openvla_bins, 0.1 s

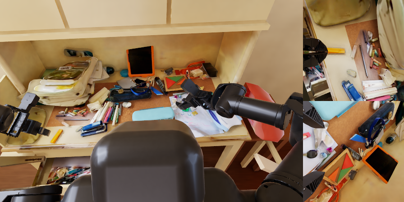R 161 -29 1009, -41 -11 90, 60 -78 17, 94. L -487 149 862, 13 38 91, 96 18 -21, 0. Camera 803, -3 -68 -74

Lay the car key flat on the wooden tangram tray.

136 128 133 114 128 151 254 129 129 128 128 128 128 0
